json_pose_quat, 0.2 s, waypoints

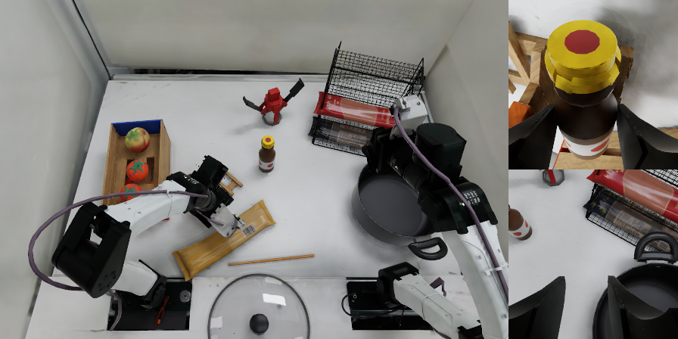R 269 -226 305, 87 25 -42, 27 -96 0, 36. L 268 184 41, 29 -10 -95, -70 66 -29, 50. Camera -155 46 951, 49 -1 -87, 0 -100 1
{"right": {"position": [0.269, -0.226, 0.305], "rotation": [0.075, -0.834, -0.116, -0.535], "gripper": 0.036}, "left": {"position": [0.268, 0.184, 0.041], "rotation": [0.115, -0.398, 0.904, -0.107], "gripper": 0.050}}

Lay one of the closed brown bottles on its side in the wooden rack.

{"right": {"rotation": [0.073, -0.836, -0.113, -0.531]}, "left": {"rotation": [0.109, -0.397, 0.905, -0.104], "gripper": 0.059}}
